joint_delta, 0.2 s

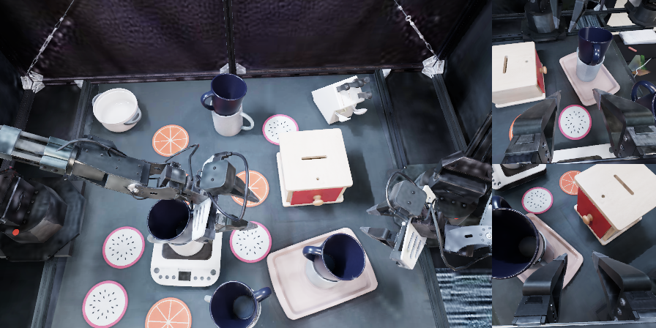R joints 67 -30 58 -48 76 116, -72 -268 146, 38 61 -69, 86 -51 2, 33. L joints -7 0 29 -17 2 14, -63 -37 195, -12 -85 -51, -99 11 5, 44. Camera -285 -27 839, 45 0 -89, -3 -100 -2

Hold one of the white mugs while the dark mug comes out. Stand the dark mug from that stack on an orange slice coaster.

R607607497496528647499 L482548430524529491499
